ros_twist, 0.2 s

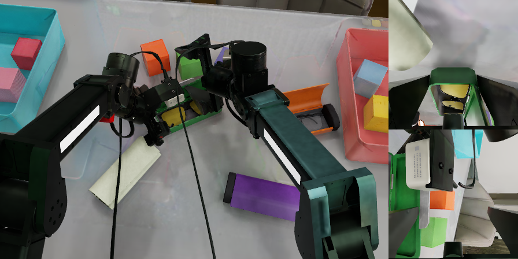R 634 68 127, 52 77 -37, 33 22 92, 97. L 561 118 18, 26 -43 -87, 86 52 1, 64. Camera 137 2 762, 48 4 -87, 8 -100 0

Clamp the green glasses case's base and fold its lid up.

right_twist: {linear: {x: 0.002, y: 0.002, z: 0.005}, angular: {x: 0.00, y: 0.00, z: 0.00}}
right_gripper: {position: 0.097}
left_twist: {linear: {x: 0.000, y: 0.000, z: 0.000}, angular: {x: 0.00, y: 0.00, z: 0.00}}
left_gripper: {position: 0.050}
